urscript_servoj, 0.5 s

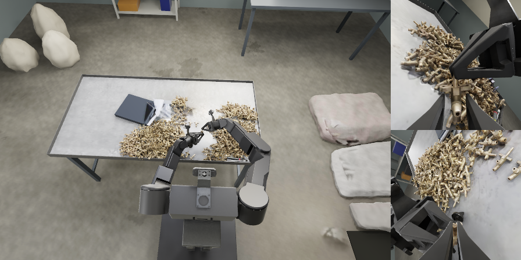R joints -62 18 79 -48 -109 26 50, 560 3 141, 2 83 -55, 58 -46 -68, 5. L joints 21 -6 -17 70 56 -24 -33, 530 14 116, 59 -79 -17, -54 -54 65, 25. Camera -194 29 1373, 52 2 -86, 5 -100 1
servoj([-1.0792, 0.3167, 1.3718, -0.8300, -1.8940, 0.4613, 0.8756]) # right
rq_move(243) # right
servoj([0.3739, -0.0993, -0.3016, 1.2198, 0.9704, -0.4213, -0.5828]) # left
rq_move(190) # left

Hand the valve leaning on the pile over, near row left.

servoj([-1.0792, 0.3167, 1.3713, -0.8300, -1.8947, 0.4617, 0.8769]) # right
rq_move(210) # right
servoj([0.3739, -0.0988, -0.3016, 1.2165, 0.9698, -0.4298, -0.5736]) # left
rq_move(255) # left
